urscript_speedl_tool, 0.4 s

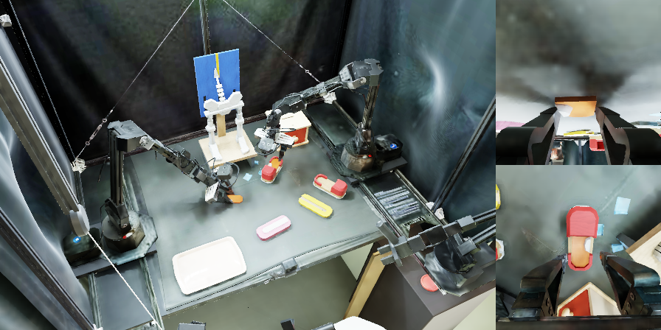R 94 1068 1044, -6 99 -14, -92 1 40, 48. L -67 1143 902, 70 71 -8, 11 0 99, 35. Camera 1153, 0 73 68, 100 0 0

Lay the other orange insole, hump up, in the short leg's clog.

speedl(in_tool([0.000, 0.000, 0.000, 0.00, 0.00, 0.00]), a=5) # right
rq_move(57) # right
speedl(in_tool([-0.003, 0.005, -0.001, 0.00, 0.00, 0.01]), a=5) # left
rq_move(49) # left
